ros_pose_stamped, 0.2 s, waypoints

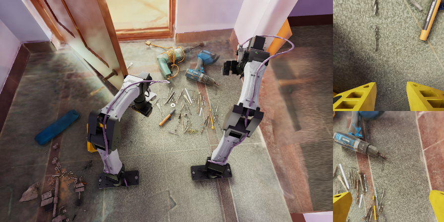R 420 -385 262, 48 -6 -87, -15 -99 -1, 94. L 302 91 129, -4 -1 -100, -57 -82 3, 35. Camera -142 -7 964, 47 -3 -88, -8 -100 -1
right_pose: {position: {x: 0.4203, y: -0.3846, z: 0.2620}, orientation: {x: 0.965, y: -0.072, z: 0.251, w: 0.013}}
right_gripper: {position: 0.0943}
left_pose: {position: {x: 0.3025, y: 0.0910, z: 0.1287}, orientation: {x: 0.953, y: -0.301, z: -0.019, w: 0.012}}
left_gripper: {position: 0.0354}

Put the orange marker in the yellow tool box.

right_pose: {position: {x: 0.4209, y: -0.3848, z: 0.2619}, orientation: {x: 0.965, y: -0.072, z: 0.252, w: 0.015}}
right_gripper: {position: 0.0944}
left_pose: {position: {x: 0.3194, y: 0.0496, z: 0.1187}, orientation: {x: 0.954, y: -0.301, z: 0.004, w: 0.006}}
left_gripper: {position: 0.0345}
